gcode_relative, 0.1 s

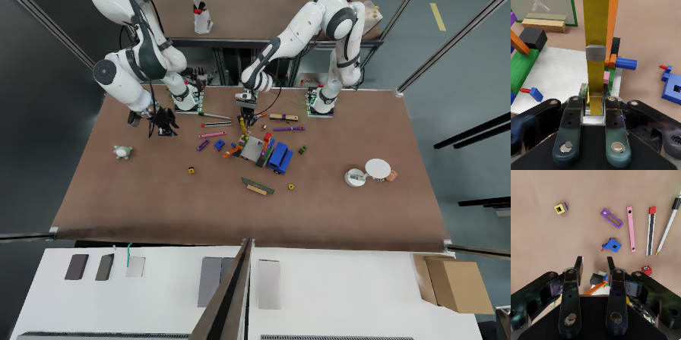R 450 -373 363, -9 9 -99, -99 5 9, 33. L 303 -51 145, 78 -16 -60, -22 -98 -3, 16. Camera 877 25 1053, -31 0 -95, -2 100 0

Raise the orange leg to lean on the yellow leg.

T2 G91 G1 X1.0 Y0.5 Z0.0 A0.1 B-0.1 C-1.9 S0.0
